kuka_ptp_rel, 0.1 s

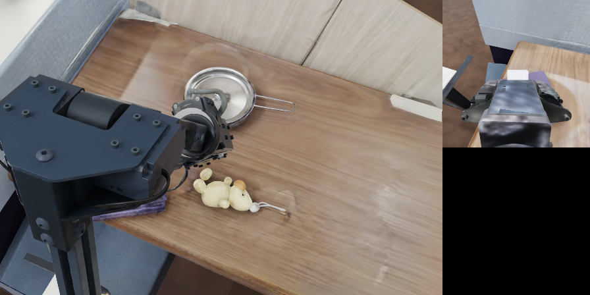R joints 2 17 41 58 69 -148, 210 119 55, -25 74 -63, 95 32 0, 55. Camera -4 -120 617, 46 21 -86, 41 -91 0

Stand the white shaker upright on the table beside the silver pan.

PTP_REL {A1 0.05, A2 0.69, A3 -0.05, A4 0.27, A5 -0.33, A6 -0.48}
GRIP(55.6)
